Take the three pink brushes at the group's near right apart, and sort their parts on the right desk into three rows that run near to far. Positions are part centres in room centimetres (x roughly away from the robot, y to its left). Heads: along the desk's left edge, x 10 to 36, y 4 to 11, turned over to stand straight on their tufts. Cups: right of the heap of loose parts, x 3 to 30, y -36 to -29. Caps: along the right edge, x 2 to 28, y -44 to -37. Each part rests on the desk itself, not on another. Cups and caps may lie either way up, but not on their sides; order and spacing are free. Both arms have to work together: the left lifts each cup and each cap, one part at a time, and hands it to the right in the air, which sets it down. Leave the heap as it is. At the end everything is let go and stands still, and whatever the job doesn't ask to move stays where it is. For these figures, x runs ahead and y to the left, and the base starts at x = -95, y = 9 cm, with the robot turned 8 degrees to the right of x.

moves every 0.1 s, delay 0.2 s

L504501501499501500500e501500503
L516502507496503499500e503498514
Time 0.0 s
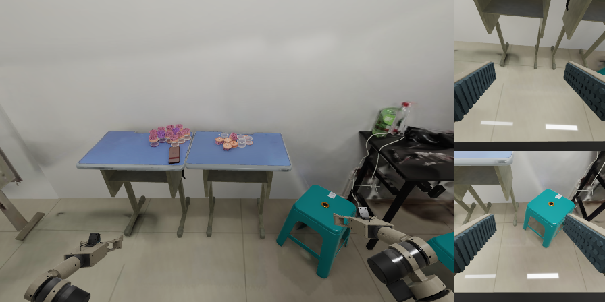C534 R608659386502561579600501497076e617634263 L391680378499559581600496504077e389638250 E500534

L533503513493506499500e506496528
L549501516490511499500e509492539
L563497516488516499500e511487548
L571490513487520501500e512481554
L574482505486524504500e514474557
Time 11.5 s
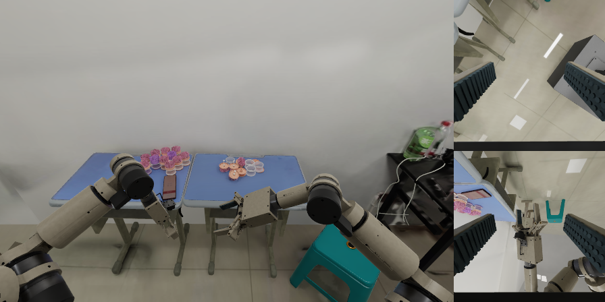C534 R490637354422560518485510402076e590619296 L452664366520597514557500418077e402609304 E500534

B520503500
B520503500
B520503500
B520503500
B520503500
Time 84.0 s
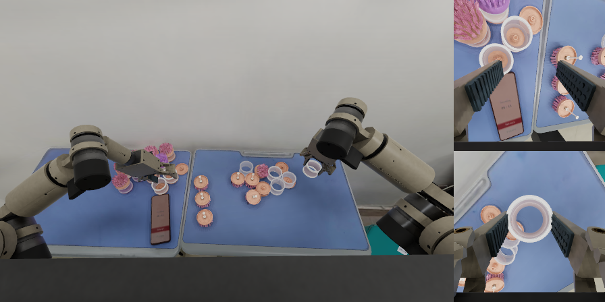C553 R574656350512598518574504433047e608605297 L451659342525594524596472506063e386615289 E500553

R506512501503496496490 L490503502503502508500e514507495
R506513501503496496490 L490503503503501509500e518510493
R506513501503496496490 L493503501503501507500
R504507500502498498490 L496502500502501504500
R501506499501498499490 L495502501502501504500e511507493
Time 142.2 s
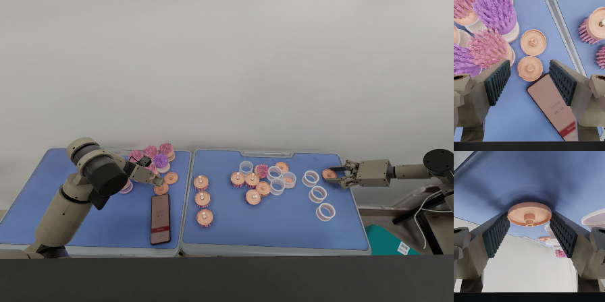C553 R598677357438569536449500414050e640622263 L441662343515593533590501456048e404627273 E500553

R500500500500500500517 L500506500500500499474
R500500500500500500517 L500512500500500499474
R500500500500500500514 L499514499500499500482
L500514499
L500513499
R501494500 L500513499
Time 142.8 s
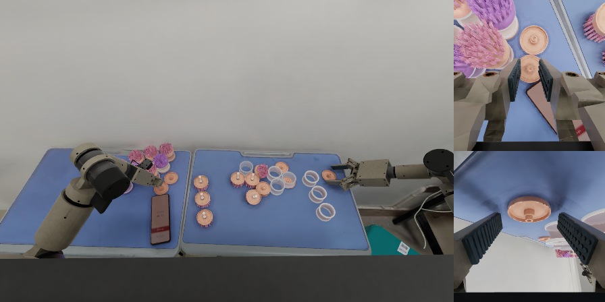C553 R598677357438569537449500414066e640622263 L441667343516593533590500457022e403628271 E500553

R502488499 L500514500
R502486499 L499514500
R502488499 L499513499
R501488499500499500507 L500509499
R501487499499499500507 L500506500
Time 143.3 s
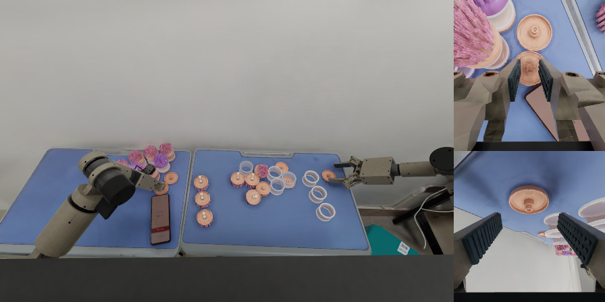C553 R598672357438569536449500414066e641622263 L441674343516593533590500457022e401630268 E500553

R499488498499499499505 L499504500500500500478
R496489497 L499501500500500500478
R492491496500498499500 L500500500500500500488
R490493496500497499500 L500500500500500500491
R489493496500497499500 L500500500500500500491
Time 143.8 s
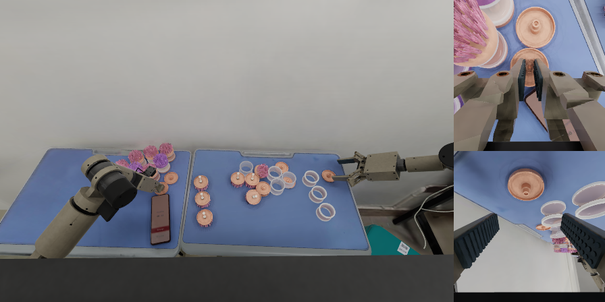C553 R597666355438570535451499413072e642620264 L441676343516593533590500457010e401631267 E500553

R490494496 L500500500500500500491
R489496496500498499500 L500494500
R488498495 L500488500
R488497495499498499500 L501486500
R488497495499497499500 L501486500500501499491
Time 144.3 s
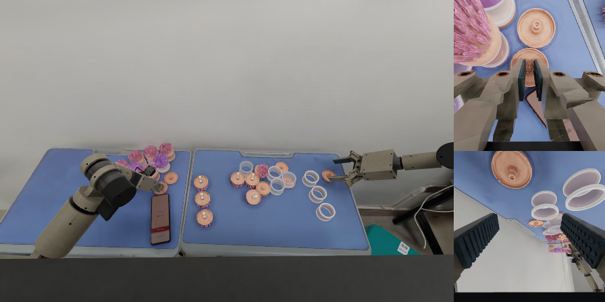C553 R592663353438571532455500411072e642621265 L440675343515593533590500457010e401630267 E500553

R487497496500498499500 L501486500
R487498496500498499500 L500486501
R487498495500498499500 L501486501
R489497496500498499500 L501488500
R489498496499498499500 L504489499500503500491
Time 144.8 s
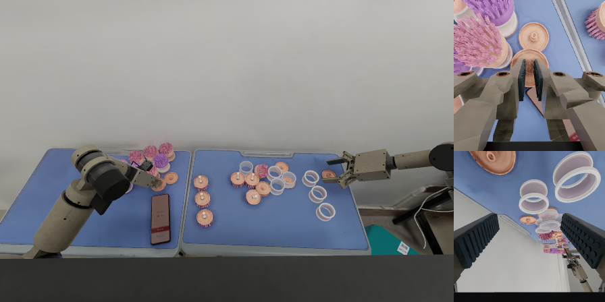C553 R585661351438573529458500409072e640621265 L440667343516593532590500456010e402629270 E500553

R488497496499498499500 L508489498501504499491
R487497495500497498500 L509488499501504499491e507498502
R487497495500497498500 L508489498500504499491
R488497496 L507490498500503499491
R489498496500498499500 L509494498501504499491
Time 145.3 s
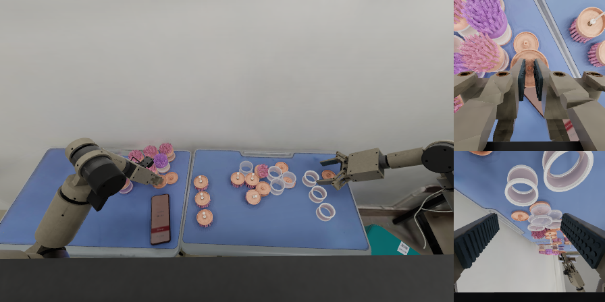C553 R578660348439575525462501407072e637621267 L444660342520593532587499450010e405627273 E500553

R488498495 L513497497501505499491
R487497496499498499500 L514498496501506499491
R487497496 L514498496501506498491
R487497496500498499500 L513498496500506498491
R489498495500497499500 L512498497500505499491
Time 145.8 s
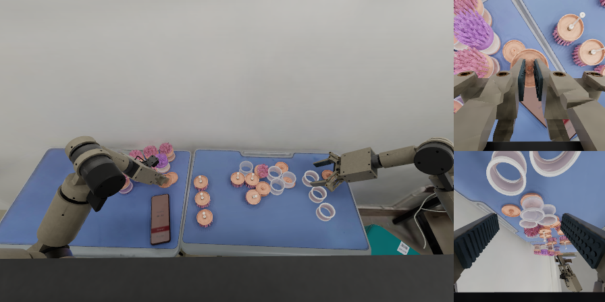C553 R572658346439576523465501406072e635622269 L450658341524592532582498443010e406626274 E500553

R489497496 L512498497501505499491
R488497496500498499500 L513499496501506499491e496499502
R487498495500497499500 L514499496501506499491e496499503
R487497495499498499500 L513499497501506499491
R488497496499498499500 L513499496501506498491
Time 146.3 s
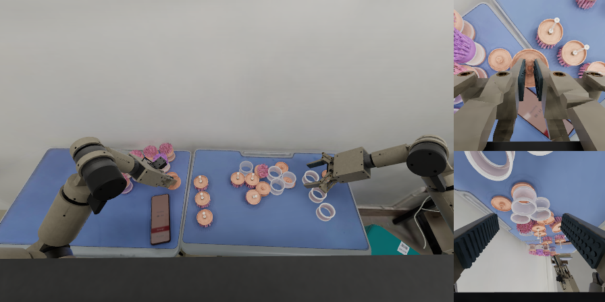C553 R566657343440577521469501405072e632622271 L457657339530591530576497435010e406626275 E500553

R488497496500498499500 L512498496501505498491
R488497496500498499500 L512499496500505499491
R488498496500497499500 L514499496500506499491
R488498496500498499500 L514498497501506499491
R487497495499498499500 L513499497501506499491
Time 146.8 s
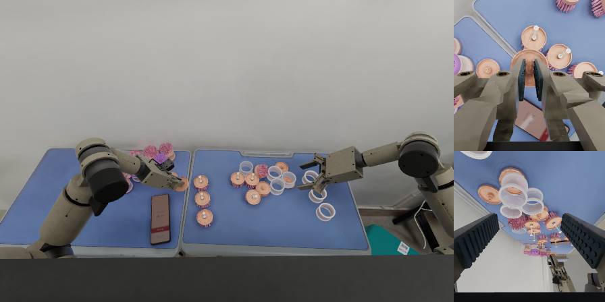C553 R559655341440578518473501404072e629622273 L464657337535590527568496427010e407626275 E500553

R487497495499497499500 L513499496501506499491
R488497496 L512499496501505499491
R489497496500498499500 L513499496501505498491
R488497495500498498500 L514498496501506498491e497497505
R487497496500498498500 L513499496500506499491e498497506
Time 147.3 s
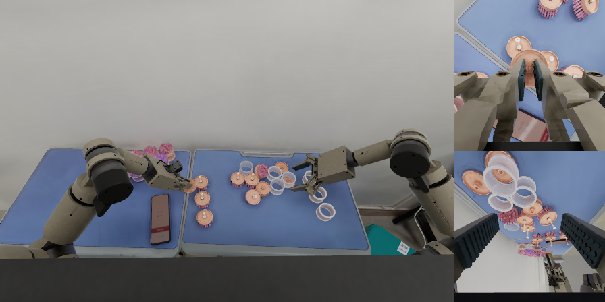C553 R553654339441580515477501403072e625621276 L471656335540588525560496420010e408625276 E500553

R487497496500497499500 L512499497500505499491
R488497496 L514498497501506499491
R489498496499498499500 L513499497501506499491
R488498495 L512499497501505499491
R487497495500498499500 L513499496501505499491
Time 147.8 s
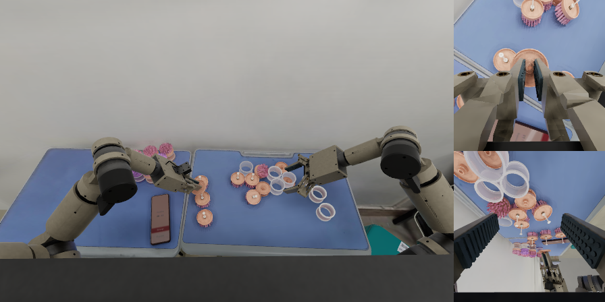C553 R546652336443581512480501402072e621620279 L478655333545587521550496414010e408624278 E500553

R488497495500497499500 L514498496501506498491
R488497496500498499500 L513498496501506498491
R487497496500498499500 L513499496500506499491
R488497496499498499500 L513499496500505499491
R489498496499498499500 L512498497501505499491
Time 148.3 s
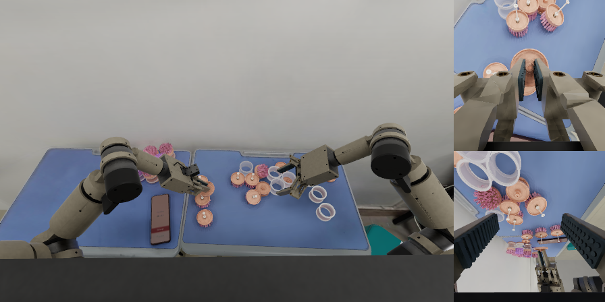C553 R540651334444582510484501401072e617619281 L485655331549585518540496409010e410623279 E500553

R488498495500497499500 L513499496501506499491
R487497495 L514499496501506499491
R488497496500498499500 L513498496501506499491
R488497496499498498500 L513498497501506498491
R488497496499498498500 L513499497501505498491
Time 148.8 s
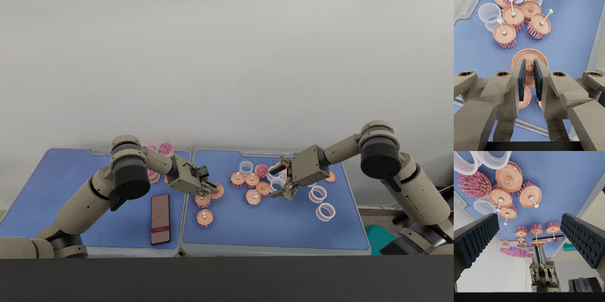C553 R533649331445583507488500401072e612618284 L493654329552584514530497405010e412621281 E500553

R488497495 L512499496500505499491
R488497495500498499500 L513498496500506499491e501494508
R488497496500497499500 L513498497501506499491e500494508
R489497496 L511499497501505499491
R490497496500498499500 L511498497501504499491
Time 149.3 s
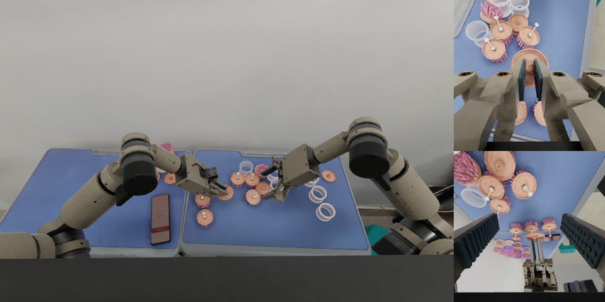C553 R527648329447585504492500400072e607616287 L500653328556582509520497402010e414619283 E500553

R491498497 L510498497501504499491
R492498497500498499500 L509499498500504499491
R491495497 L509496498500505499491
R490492497499498499500 L510492497501505499491
R490492496 L511491497501505499491
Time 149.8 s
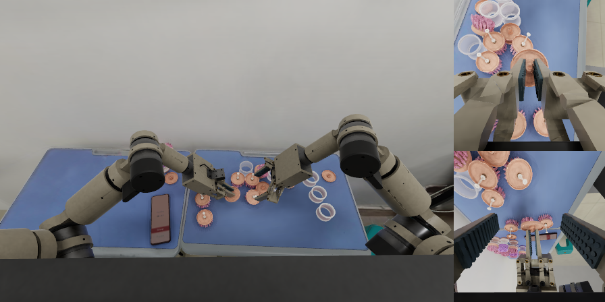C553 R522646327448585502495500400072e602614289 L505652326558581505511498401010e416617285 E500553

R490492496500498499500 L511492497501505499491
R490492496 L511492497501505498491e501491510
R491493497500498499500 L510492497501505498492e500490510
R496496499 L504496500
R499499500
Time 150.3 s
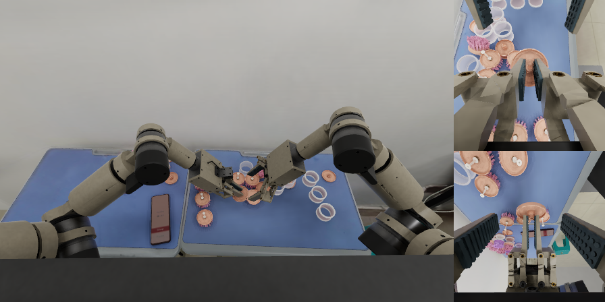C553 R516641325450586500499499400072e598610292 L512647324561579500500500400010e417613289 E500553

hold
hold
R497505500
R495511500
R494513499
R494513499
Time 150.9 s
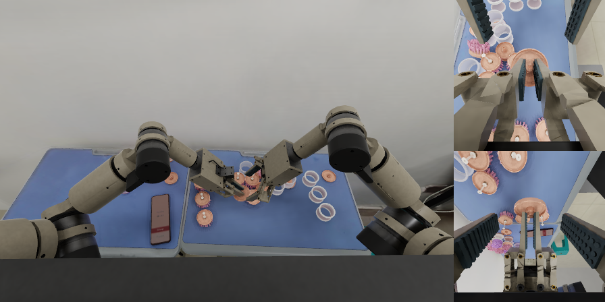C553 R515643325450586500499499400072e596610292 L512647324561579500500500400010e417612290 E500553

R494512500
R494511500
R495509500
R496508499
R498505499500500499466
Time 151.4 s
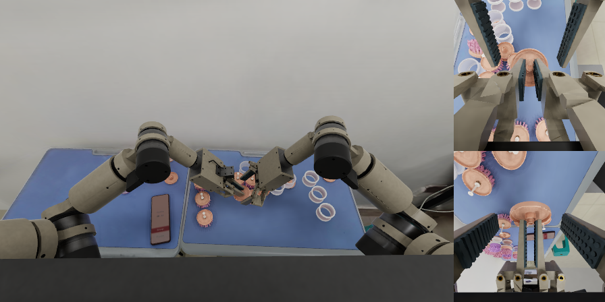C553 R512649325450586500499499400072e595612290 L512647324561579500500500400010e418612290 E500553

R500501500500500499466
R500500500500500500473
R500500500500500500488
R500500500500500500488
R500500500500500500488
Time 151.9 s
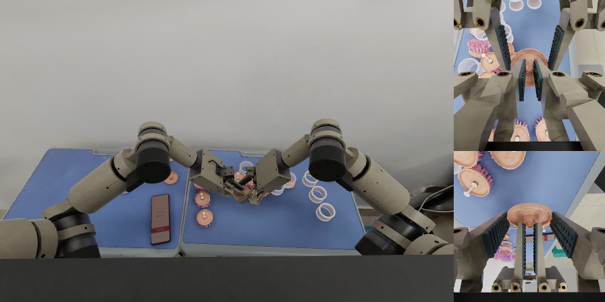C553 R511650325450587500499499400050e594612289 L512647324561579500500500400010e418612290 E500553

L500501500499500500514
L500501500499500500514
L499500500500500501511
hold
hold
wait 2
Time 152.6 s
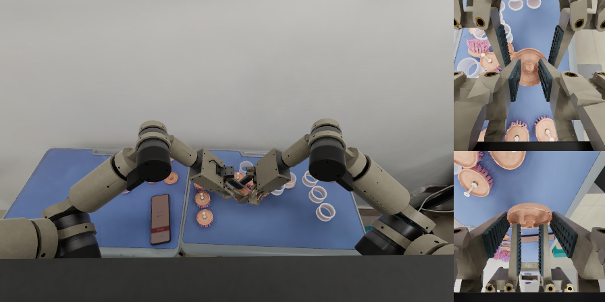C553 R511650325450587500499499400050e595612289 L512647324560580499500499400021e417611290 E500553

R503496500 L498496500
R507491500 L497492500
R510494501500501501490e512499503 L495493501500498500500
R512498502e515502500 L492495503500496500500e492501502
R514500502500502501490 L491497503499495500500e492502502
R513501502 L492497503499495500500
R513502502500502501490 L492499504499494501527
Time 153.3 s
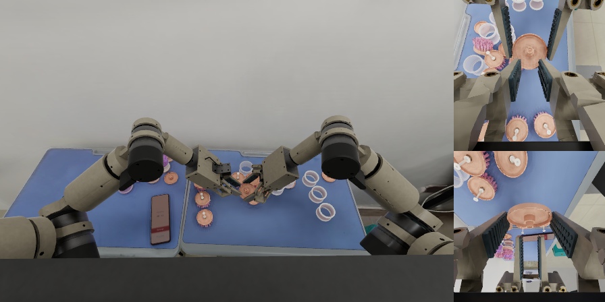C553 R516648325449586500498499400050e599612290 L509644325560580502504499400021e416611291 E500553

R513503502501502501490 L491502505499492501527
R514503502501502501490 L490503504499492501518
R513503502500502501490 L491504503499493501500
R513503502500502501490 L491504504499492501500
R513503502500502501490 L491504505498492501500
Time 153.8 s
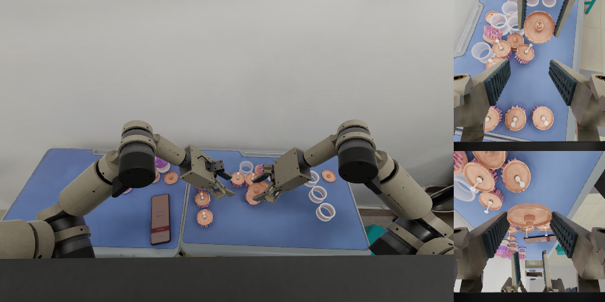C553 R523649326448585503494500400050e605615287 L504644327558581508517498402048e414614289 E500553

R513504502500502501490 L491503504498492501500
R513503502500502501490 L491503504499492501500
R513503502500502501490 L491504504499493500500
R513503502501502501490 L491504505499492500500
R513503502501502501490 L490504505499491501500
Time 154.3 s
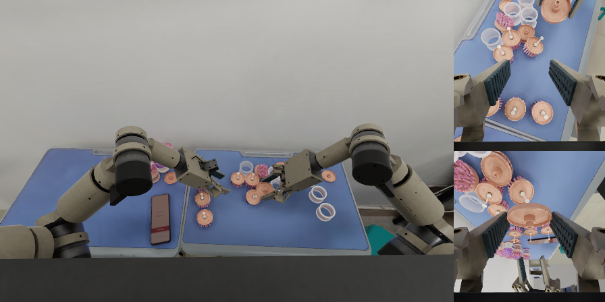C553 R530651328446584505490500400050e611618284 L499645330555582515532496405048e413616287 E500553

R513503502500502501490 L491504504499492501500
R513503502500502501490 L491503504499493501500
R513504502500502501490 L491503504498492501500
R514504502500502501490 L491504504498492501500e505505491
R513503502500502501490 L492504504499493501500e505506491
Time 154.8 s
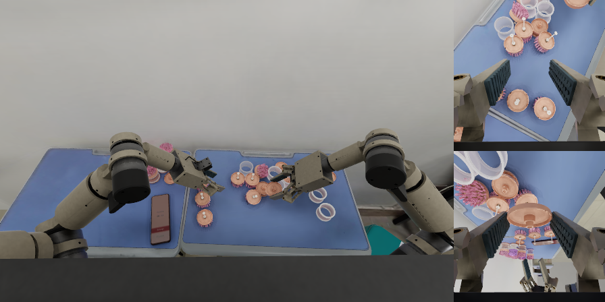C553 R537652329445583508486501401050e616620281 L494647332551583522547494412048e412619284 E500553

R513503502500502501490 L492503504499492500500
R513503502501502501490 L491503504499492501500
R513503501501502501490 L491504504499492501500
R513503501500502501490 L491503504499492501500
R513503502500502502490 L491504503498492501500
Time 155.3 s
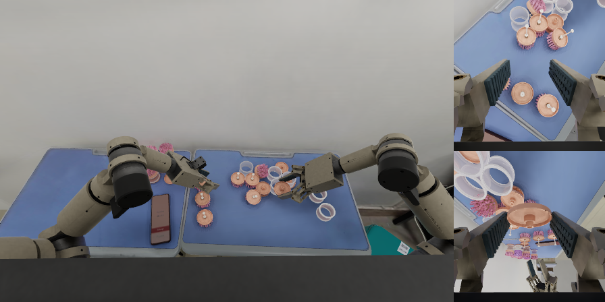C553 R544654330444582511482501402050e622621277 L489649335546584527560493420048e414621281 E500553

R513503502 L492504504499492500500
R514504502500502501490 L491503505499492501500
R513503502500503501490 L491503504498493501500
R513503502 L491503504499493500500
R513503502500502501490 L491504504499492501500
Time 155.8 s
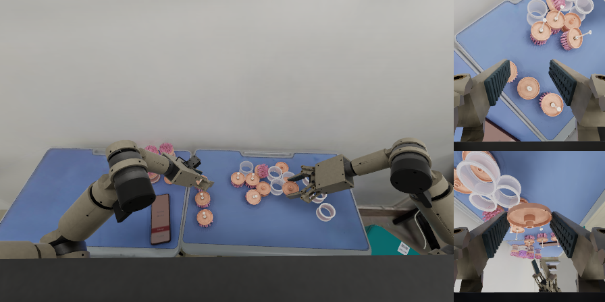C553 R551655331442580514478501402050e627622272 L484651337540586532571493430048e415622279 E500553

R513503502500503501490 L491504504499491501500
R513503502501502501490 L491503504499492501500
R513503502501502501490 L491504504498493501500
R514504501 L491503505499492501500
R514504501500502501490 L491503504499492501500
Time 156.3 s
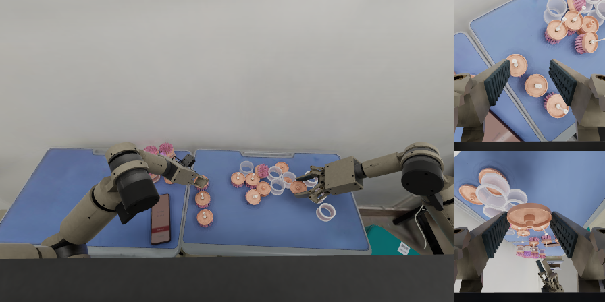C553 R558657333441579517474501403050e631623268 L479652340534587536581493442048e416623277 E500553

R513503502 L492504503498492500500
R513503502500502501490 L491504504499492500500
R513503502500502502490 L491503505499492501500e498499503
R513503502500502502490 L491503505498492501500e498498504
R513503502 L491503505499492501500
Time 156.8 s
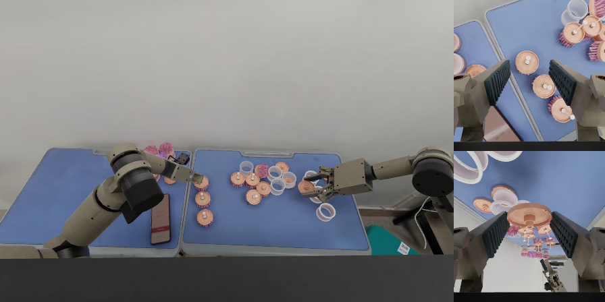C553 R565658334440578519471501404050e635623264 L474654342527588539589492456048e417623276 E500553

R513503502500502501490 L491504504499492501500
R513503502501503501490 L491504504499492501500
R514504502 L490503504499492501500
R513504502500502501490 L491503504499493501500
R513503502 L491504504499492501500e497498505
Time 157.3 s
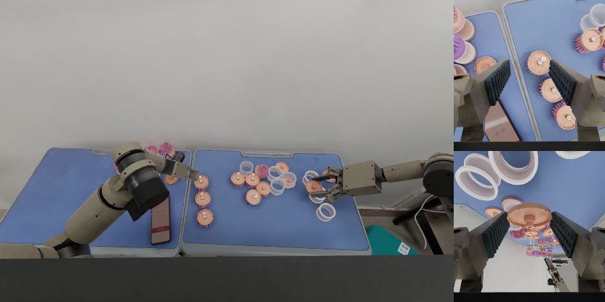C553 R572660335439576522467501406050e639623260 L469655344519590540595493470048e417622277 E500553

R514503501500502501490 L491504504498492501500e496497506
R514503502500503501490 L490503505499492501500
R513503502 L491503505499492501500
R513503502501502501490 L491503504498492501500
R513503502 L491503504499492500500
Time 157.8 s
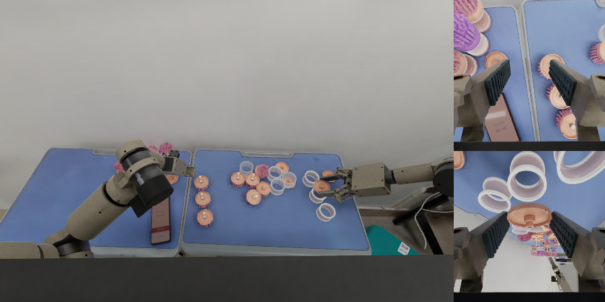C553 R579661336439575525463500407050e642623257 L464657347511591541599494485048e417621278 E500553

R513504501500502501490 L491503504499492500500e496498506
R513503502500502502490 L491504504499492501500e495496508
R513503502500502501490 L490503505499493502500
R514503502500503501490 L491503505499492501500
R514503501 L491503505499492501500
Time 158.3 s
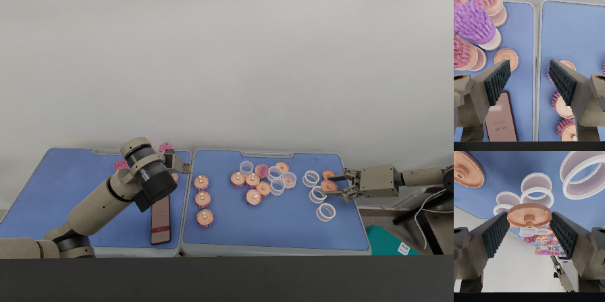C553 R586663337438573527460500408050e645623254 L459659349504592540600495501048e417620280 E500553

R513504501500502501490 L491503504499492501500
R512505502 L491503504499492500500e496495508
R512505502500502501490 L491503504498492501500e494495510
R512505502501503501490 L490503506499492502500
R512506501501502501490 L492502505499493501500
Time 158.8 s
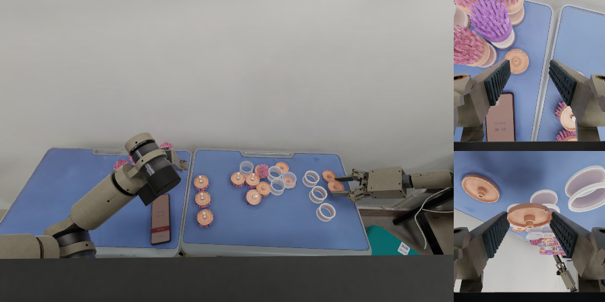C553 R594665339438572530456500410050e647622251 L453661351495593537598498518048e417618282 E500553

R507504500 L495501502499496500500
R505504501500501501490 L495501502500496500500
R506507501 L494503503499494500500e494496507
R506507501500502501490 L494503503499494501500e494495509
R505506501 L493501504500495501500
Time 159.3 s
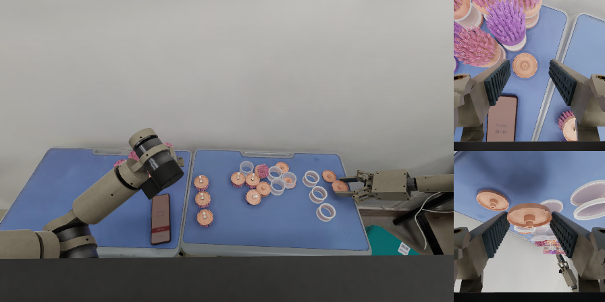C553 R598667339437571533454500411050e647622249 L450662353491593535596498527048e418617284 E500553

R503505500 L496501502
R502505500 L498501501
R501506500500501500490
R501506500 Le495497505
R501505499 Le495497506
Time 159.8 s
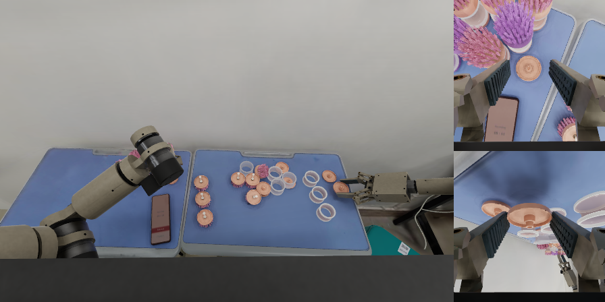C553 R600671340438570534452500412050e647622248 L448662354489593534594499533048e416615286 E500553

R500505500500501501490
R500505500
R501504499
R501503500
R500503500
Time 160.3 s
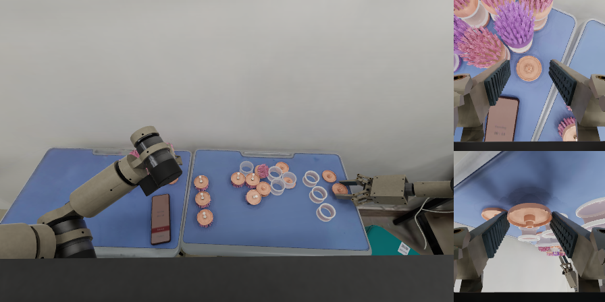C553 R600673340438570535451499413050e646623247 L448663354489593534594499533048e415615288 E500553

R500502500
R500502500
R500503500
R500503500
R500502499
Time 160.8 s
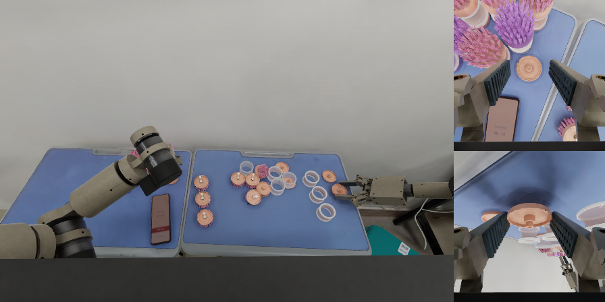C553 R600675340437570535451499413050e646623247 L448663354489593534594499533048e414615288 E500553

R500502499500501500490 Le497497504
R500503500 Le497497504
R500503500
R500502500
R500502500
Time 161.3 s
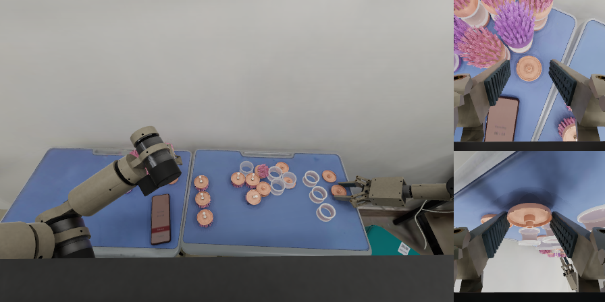C553 R600676340438570535450499413050e646624247 L448663354489593534594499533048e414614288 E500553

R500503500
R500502500
hold
hold
hold
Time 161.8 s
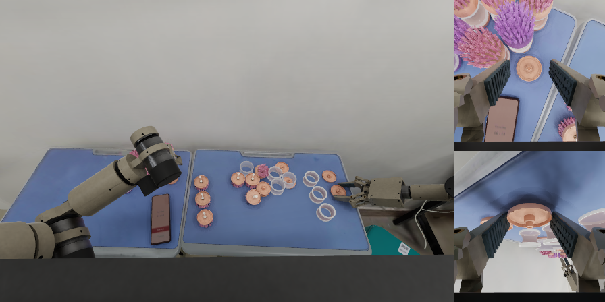C553 R600677340438570535450499414050e645624247 L448663354489593534594499533048e414615288 E500553

hold
R500500499500500501517 L500506500500500500474
R500500500500500501517 L500511500500500501474
R500500500500500500514 L499513499499500501482
L500514499
L500513500
R501495499 L499513500
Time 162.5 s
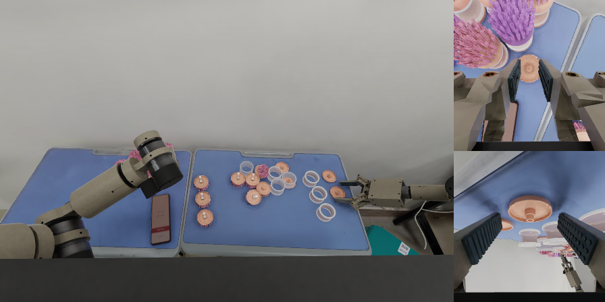C553 R600677340437569535450499413066e645624247 L448667354488593534595500533022e413615288 E500553

R502489499 L499514500
R502486499 L499514499
R502487499 L499513499
R502487499500499499506 L500509500
R501487499500499499506 L500506500
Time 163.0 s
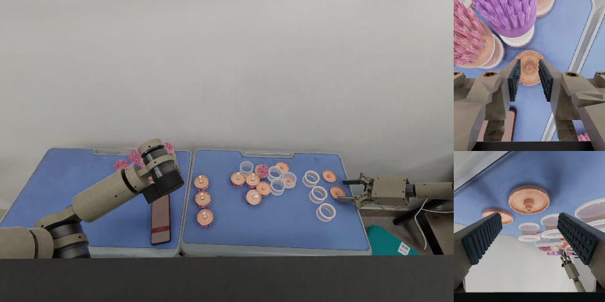C553 R601673339437570535450499413066e647623247 L448674354488593534594500533022e412617286 E500553

R498487499500499500505 L500503500500499501478
R495488498 L500501500500499501478
R492491498500498499500 L500500500500500500488
R489493498 L500500500500500500491
R488493498500498499500 L500500500500500500491e503503496
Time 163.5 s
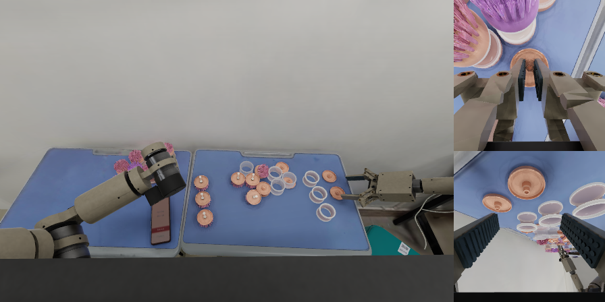C553 R599666338437570534452499412071e648622248 L448676354487593533594501534010e413617285 E500553

R489494497500498499500 L500501499500500500491e503503496
R489496498500498499500 L501495499
R487497498499498499500 L500488500500501500491
R486497498499498499500 L501486500
R487497498500498499500 L500486500500501500491
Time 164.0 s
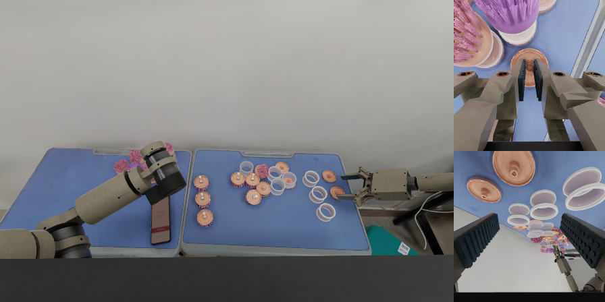C553 R593663337438572531455500411071e647622249 L448675354487593534594501533010e413618285 E500553

R487497498500498499500 L501486500500502499491
R487497498500497499500 L501487500
R487496498500497499500 L500487500
R488497499 L500487500501501500491
R487497499500498499500 L504488499501504500491
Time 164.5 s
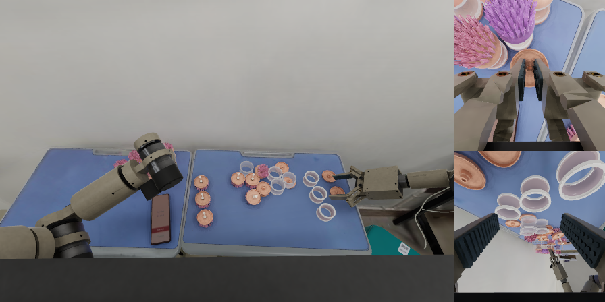C553 R586661336438573528460500408071e645623253 L448666354489593534595500531010e413616287 E500553

R486497498499498498500 L507489497501507500491
R487497498499498498500 L508490497501507499491
R487496498 L507490497501507499491
R487497498500498499500 L507490497501506500491
R487497498 L509494495501507500491
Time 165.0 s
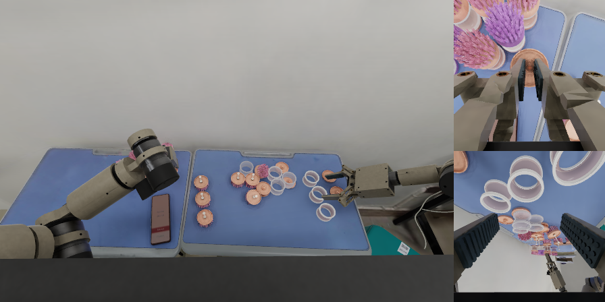C553 R579660335439575525463501407071e642623256 L451660353494593537598498521010e413616287 E500553

R487497498500498499500 L512496494501510499491
R487497498500497499500 L512498494501510499491
R487497498 L512498495501510499491
R487497498499498499500 L512499494501510499491
R487497498499497499500 L511499494501510499491e503507490
